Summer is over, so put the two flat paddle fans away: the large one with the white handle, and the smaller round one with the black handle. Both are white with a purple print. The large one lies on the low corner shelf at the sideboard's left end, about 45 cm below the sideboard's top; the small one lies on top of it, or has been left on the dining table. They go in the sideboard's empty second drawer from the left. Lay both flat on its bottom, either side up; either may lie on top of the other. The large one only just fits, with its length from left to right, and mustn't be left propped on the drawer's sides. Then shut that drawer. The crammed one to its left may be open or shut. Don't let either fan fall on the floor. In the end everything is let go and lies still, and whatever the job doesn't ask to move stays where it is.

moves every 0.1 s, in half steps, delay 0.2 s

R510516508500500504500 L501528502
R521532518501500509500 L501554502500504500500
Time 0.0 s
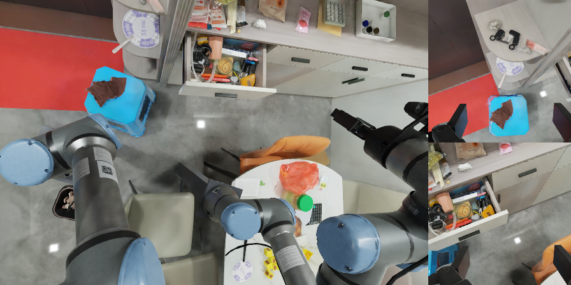C607 R619608263518586547593500464087 L446607325517587546594500465087

R533552529501502513500 L500586504
R538558533501502516500 L500594504500508500500
R543570537503502519500 L502612506500508500500
R546574539504502521500 L502618506500510500500
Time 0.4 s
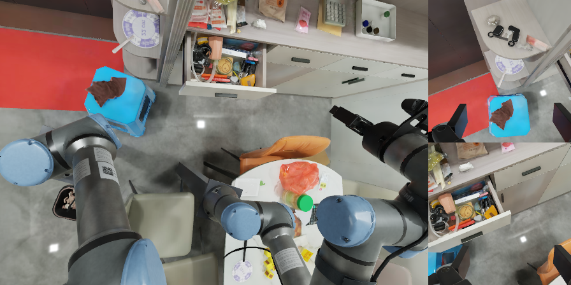C607 R624615267512587547593507463087 L446620326518587545593500463087

R549580543502502522500 L502626506502508499500
R551578543501504521500 L500626504502508499500
R549580543502502522500 L500626504500508500500
R549578543504502521500 L502626506500508500500
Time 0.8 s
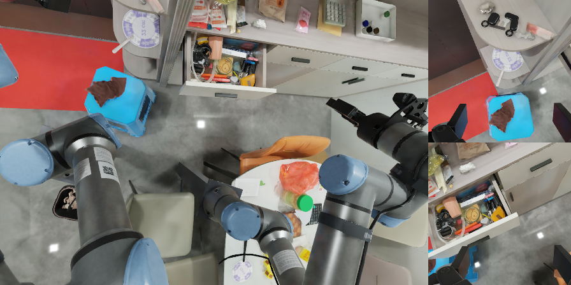C607 R633629275501587549590520462087 L447642327521587545591500458087

R549578543502502522500 L502628506500508500500
R550578541501504521500 L502628506500508500500
R550576541502504522500 L500628507500508500500
R549576543504502521500 L502628506499508498500
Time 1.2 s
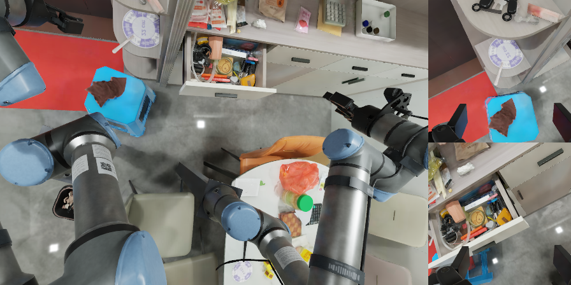C607 R641644283490586550586533461087 L447666328523587544588501453087

R550576544504502521500 L502628506499508498500
R550576544504502521500 L502626506500508500500
R551576543502502522500 L502628506500508500500
R551576543502502522500 L502628503500508500500
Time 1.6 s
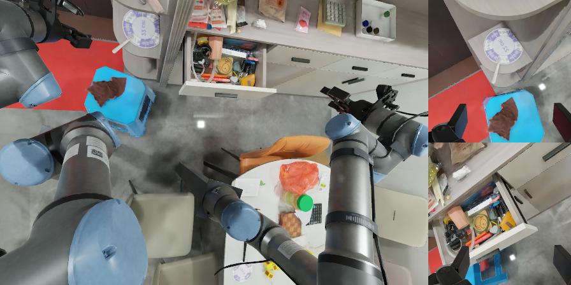C607 R649656290480583552581544461087 L447686329525587543586500449087

R551576543502502522500 L502628503499508498500
R550576544504502521500 L500628504500508500500
R550576544504502521500 L502628506499508498500
R550576544504504521500 L500628504500508500500
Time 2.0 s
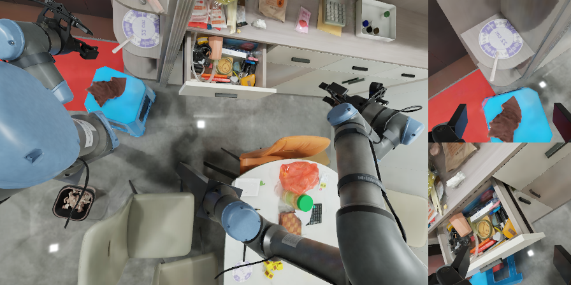C607 R658670297470579554573555460087 L447709330527587542584500445087

R551576543502504522500 L502628503499508498500
R551576543502502522500 L500630504500510500500
R550578541501502521500 L502628506500510500500
R550578541504502521500 L502630506500508500500
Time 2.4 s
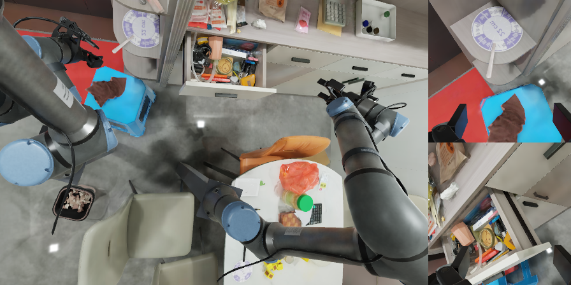C607 R667684305460573556564566460087 L447733331529587540580500441087

R549578543504504521500 L503628505500508500500
R551578543504502521500 L503630505499508498500
R550578544502502522500 L502628506500508500500
R550578544502502522500 L503628508500508500500
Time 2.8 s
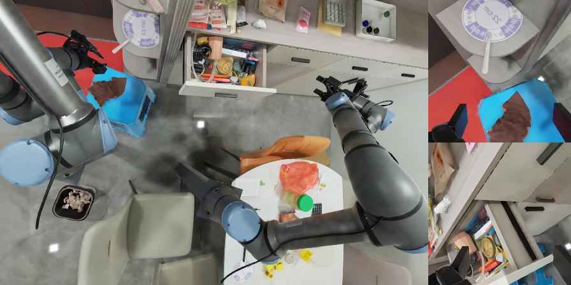C607 R676698313452565558554575461087 L448756332531587538577500436087

R546578546504504521494 L503626512500508500500
R545578547506504520494 L505626518500508500500
R541578550507504519488 L507624529499508498493
R541576552507504519493 L509622537500508500493
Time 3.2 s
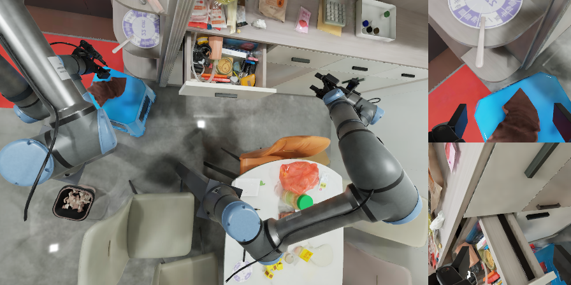C607 R686714323444556561542583462081 L448782335534587537573500432087

R536578556510506515481 L514606560500508500482
R533576559511506517487 L516590577500506500488
R529574560513506513474 L521556603500504500473
R525572562513506513485 L522532612499500498483
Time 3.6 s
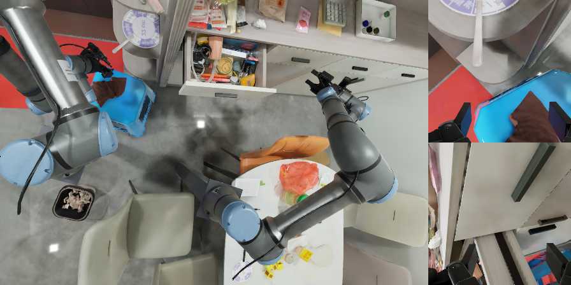C607 R692726332440547565533588466069 L450800343535587535570500429075

R517558549511506510481 L520510601500500500476
R512544537508504509493 L512504582500500500486
R506522517503502505493 L508502542500500500492
R503510508 L503500519
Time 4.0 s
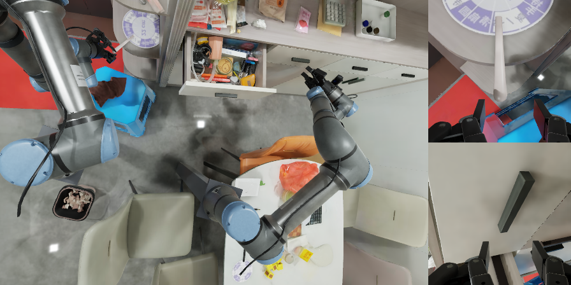C607 R697738342440538570525593471045 L453806361536587535570500428049

hold
hold
R488508515500500500495 L510520508496500505500
R479516527500500500495 L520542516490498511500
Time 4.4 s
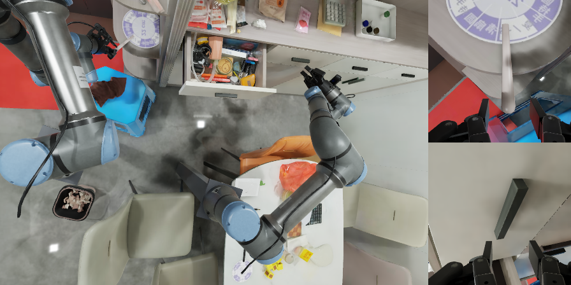C607 R697740343440536571523593472041 L454807365536587535570499429045

R472522542500500500489 L522564517490498511495
R474522545500500500493 L515568509491498508495
R482514538500500500491 L508558502495500503495
R489508528 L503542498
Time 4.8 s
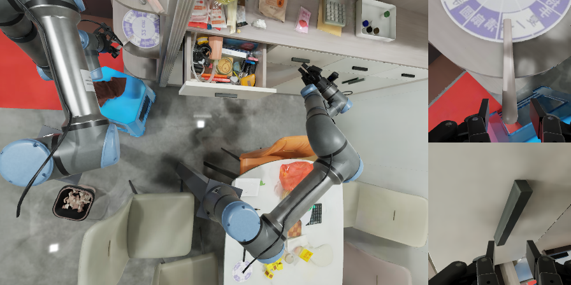C607 R693742350440536571523593472030 L457816368531590531571500429040

R498502515500500500492 L501522497500500500460
R498502511500500500495 L501512497500500500460
R499502506500500500473 L502504499500500500461
R498504504500500500478 L501504497500500500476
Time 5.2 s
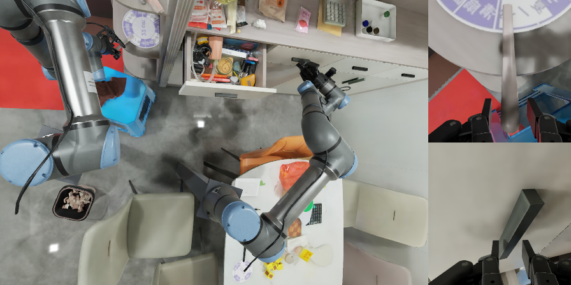C607 R692743353440536571523593472024 L457821368530591530571500429032

R499502503500500500479 L501502497500500500481
R500500500500498500484 L501502497500500500481
R500500500500500500484 L501502497500500500481
R500500500502500499484
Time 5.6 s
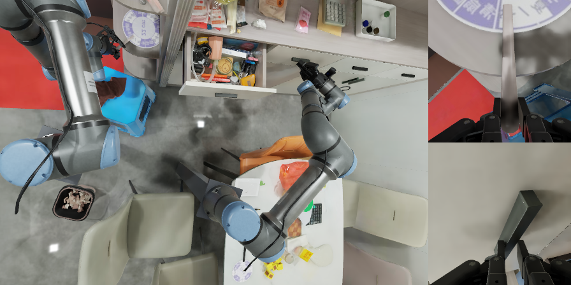C607 R692744353440536571523593472016 L457821368530591530571500429020

hold
hold
hold
hold
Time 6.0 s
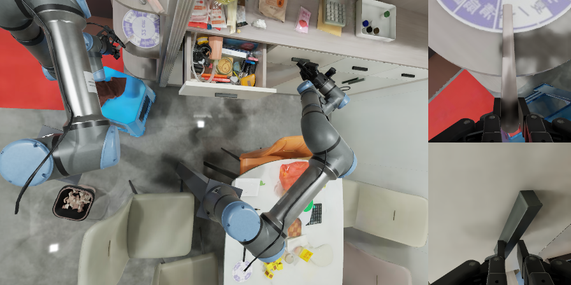C607 R692744353440536571523593472016 L457821368530591530571500429020

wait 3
R500500481 L494488494
R500500462 L487476491
R501500438 L481462489
R501500431 L479456492
R501500423 L479456492
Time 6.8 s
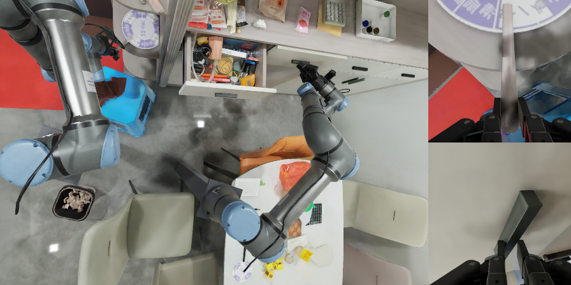C607 R692744349440536572523593473016 L456819366530591529571499429020

R501500423 L480458494
R501500423 L487474499
R500500422 L494486502
R501500423 L499496506
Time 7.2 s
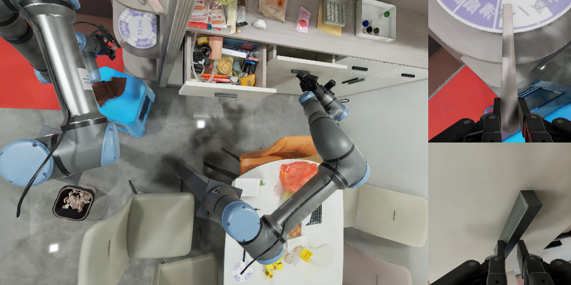C607 R692744334440536572523593473016 L453812363530591529571499429020

R501500423 L499496506
R499500425 L499496506
R500500422 L499496506
R500500422 L499498506
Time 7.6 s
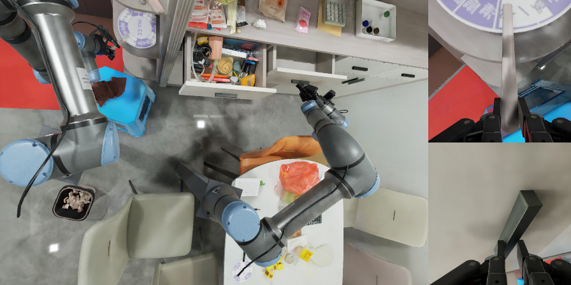C607 R692744322440536572523593473016 L453812363530591529571499429020

R501500423 L499498503
R501500423
R501500423
R501500431
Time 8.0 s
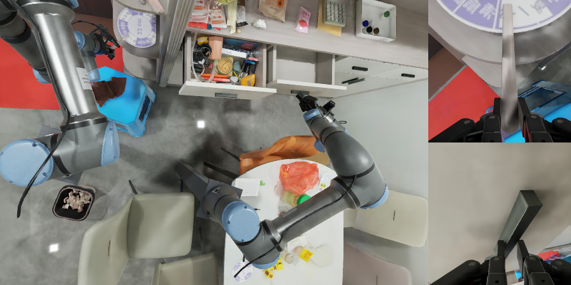C607 R692744308440536572523593473016 L452811364530591530571500429020

R499500439
R501500464
R501500483
hold
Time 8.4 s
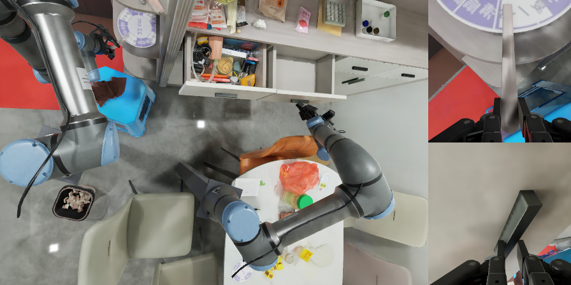C607 R692743296440536572523593473016 L452811364530591530571500429020

hold
R499500498498500501524 L489496479500504500490
R501500497498500501524 L478490455500508500490
R501500497498500501524 L460482419500514500490
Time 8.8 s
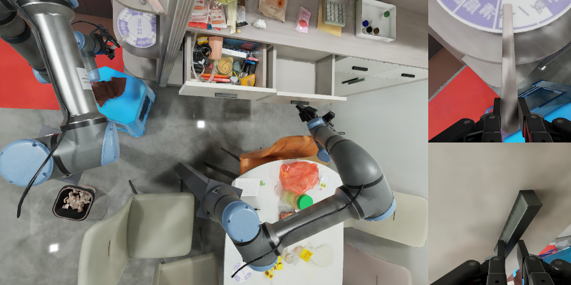C607 R692743296440535572523593473016 L452811363530591530570500429020

R501500497499500498514 L450476399500518500490
R500490474 L444468386500520500490
R499480451 L448460389500522500490
R494440442492502495500 L458436401500522500490
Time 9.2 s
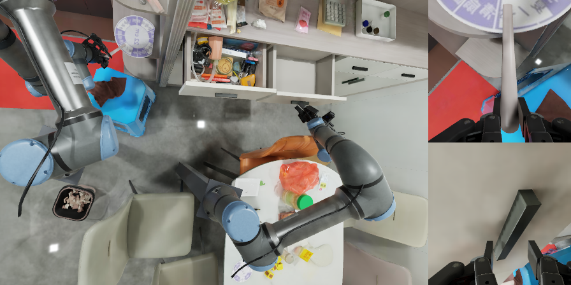C607 R692744295440536571523593472039 L444807346533591526562500422020

R485412450483506492500 L465416411500524500490
R477382472474508486500 L480394435500522500490
R474376486470510483500 L490384447500522500490
R467374500468510483500 L500374467500520500490
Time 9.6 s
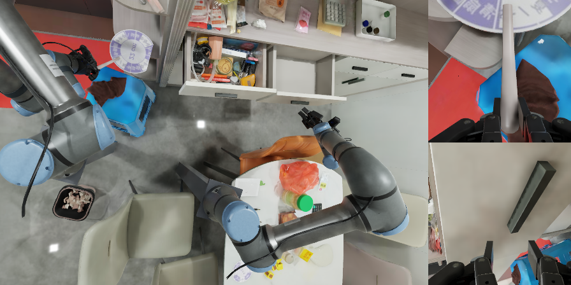C607 R690730285444545570526589464039 L437793329537591521550500413020

R461378501468512483500 L503372475500518500490
R438390507467512485500 L508370483500518500490
R420400508468512487500 L510372482500518500490
R395426515470512491500 L508372483500518500490
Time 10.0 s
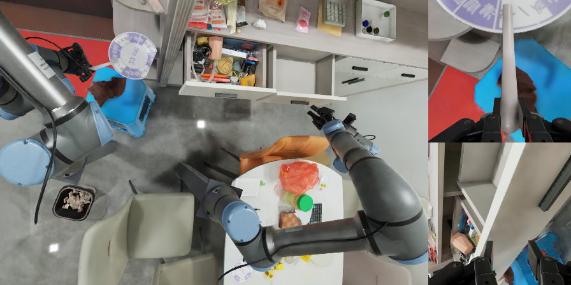C607 R683708286454564562532577445039 L438769324539590517539500408020

R388444517473512491500 L508372483500518500490
R375470520476510496500 L509370485500518500490
R374480521477510498500 L511370484499518503490
R371492521478510500500 L513370482499518503490
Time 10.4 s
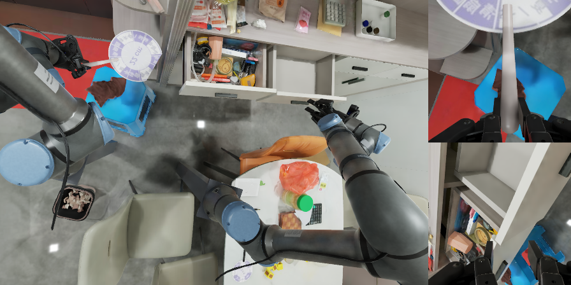C607 R666697288462575554532565431039 L439748321541590513530500405020

R371492521480510499500 L517372482500518500490
R371494521480510499500 L531376482500518500490
R372494522480510499500 L545380485500518500490
R371494521480510499500 L571394485500516500490
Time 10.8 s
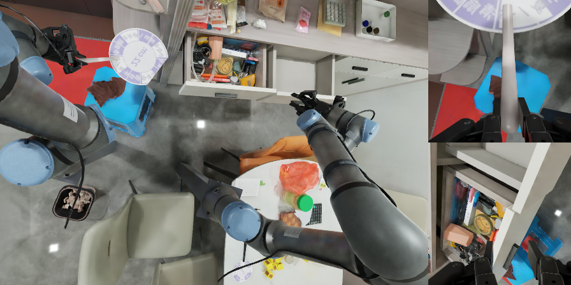C607 R639695293466583544527554420039 L443722318542590507517500402020

R371494521481510500500 L587408487500514500490
R371494521481510500500 L608434488500512500490
R372494522481510500500 L618450491500510500490
R371494521480510499500 L628474492500508500490
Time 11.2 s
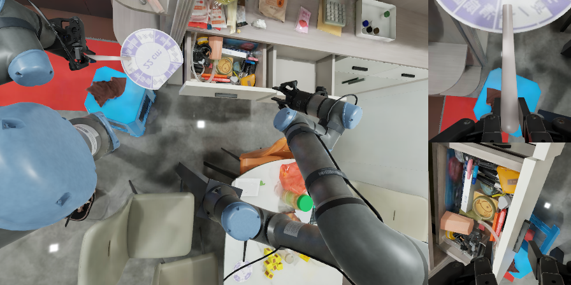C607 R618694297468587537522545414039 L455706315542591504509500400020

R371494521480510499500 L630486495
R371494518480510499500 L632498494500504500490
R373496520480510499500 L632500494500504500490
R372494522480510499500 L632502494
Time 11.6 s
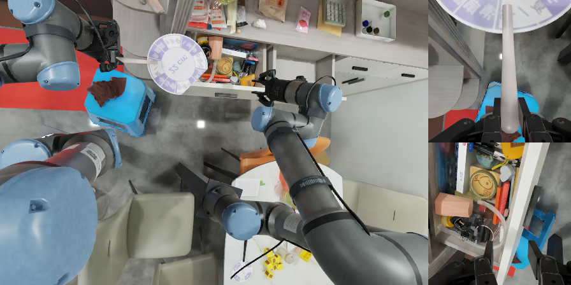C607 R595693301470591528517534407039 L478701314542591502504500400020

R372494522480510499500 L630502495498504501490
R371492521481510500500 L607502496
R373494520481510500500 L584500498498504501490
R372494522480510499500 L542502499
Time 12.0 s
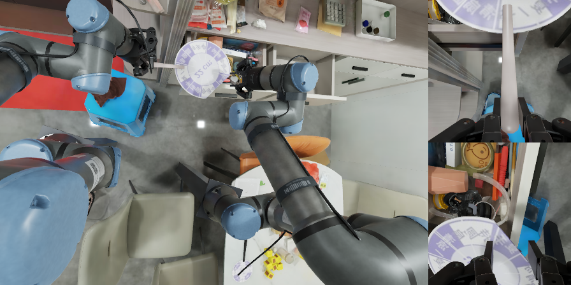C607 R571692305472594518511522403039 L502701313542591501502500400020

R374496521480510499500 L517502501
R376496522482508497500
R380496520483508499500
R398496518485508498500
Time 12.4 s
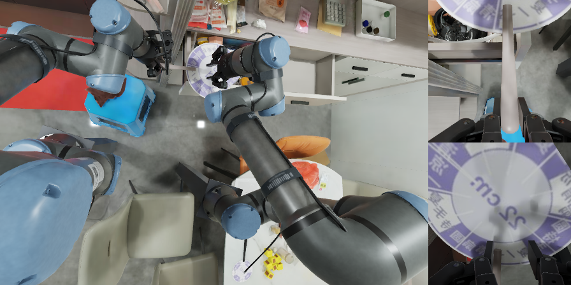C607 R547691309473596508505510401039 L510700313542591500500500400020

R414496514486508500500
R454498506493504500500
R481500500
hold
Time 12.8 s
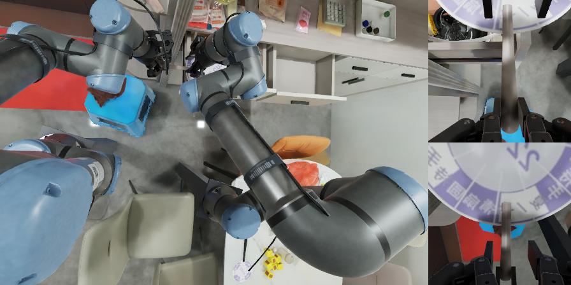C607 R529690313474597500501501400039 L510701313542591500500500400020

hold
hold
R497512499
R493526500
R490546499499500498495
